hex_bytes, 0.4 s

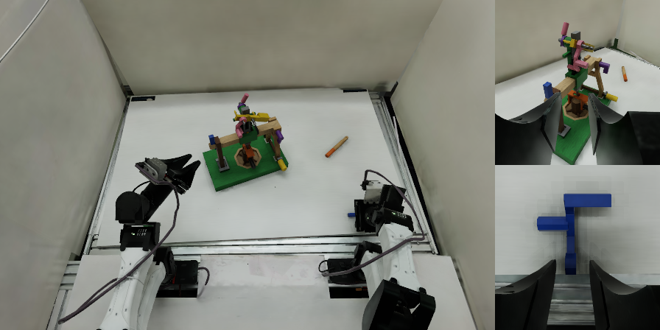R 359 935 343, -1 87 49, 100 0 2, 36. L -176 660 428, 60 -24 76, 79 -1 -62, 30. Camera 964, -2 85 53, 100 3 0

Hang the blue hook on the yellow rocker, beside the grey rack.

8017FC800800800800FFF7067E17CC92667A862A9A
